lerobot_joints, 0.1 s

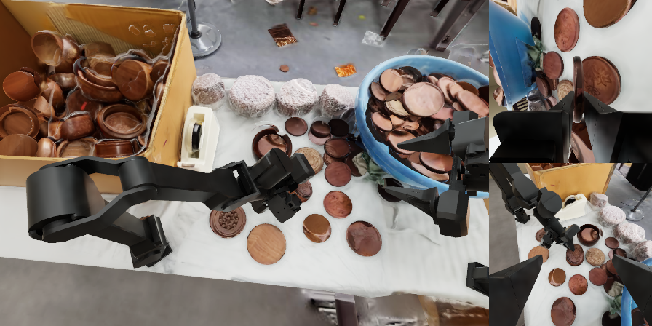R joints 0 71 75 -43 1 0, 136 -66 294, 29 72 -63, 93 -38 0, 86. L joints -13 88 33 15 0 90, 187 65 64, 37 -67 -64, -32 56 -77, 7. Camera -60 178 657, 44 3 -90, 9 -100 1
{"right_j1.pos": 0.2, "right_j2.pos": 71.2, "right_j3.pos": 74.8, "right_j4.pos": -42.9, "right_j5.pos": 0.6, "right_j6.pos": 0.1, "right_grip.pos": 100, "left_j1.pos": -12.8, "left_j2.pos": 88.1, "left_j3.pos": 32.8, "left_j4.pos": 15.2, "left_j5.pos": -0.2, "left_j6.pos": 89.6, "left_grip.pos": 8}

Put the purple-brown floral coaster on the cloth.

{"right_j1.pos": 0.2, "right_j2.pos": 71.2, "right_j3.pos": 74.8, "right_j4.pos": -42.9, "right_j5.pos": 0.6, "right_j6.pos": 0.1, "right_grip.pos": 100, "left_j1.pos": -12.7, "left_j2.pos": 88.5, "left_j3.pos": 33.2, "left_j4.pos": 14.2, "left_j5.pos": -0.1, "left_j6.pos": 89.6, "left_grip.pos": 31}
